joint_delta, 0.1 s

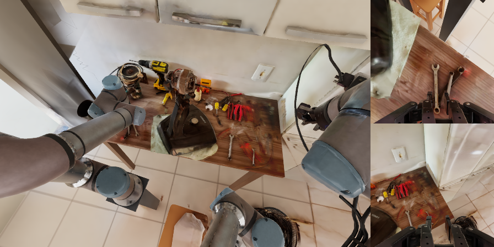R joints 66 -131 103 -90 -90 -183, 310 -296 497, 43 -19 -88, -35 -94 3, 27. L joints 91 -99 136 -127 -90 -40, 344 442 94, 0 1 -100, -66 75 0, 23. Camera -42 -6 911, 49 15 -86, 31 -95 1

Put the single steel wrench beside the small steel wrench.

R500500500500500500501 L509516495489500514499
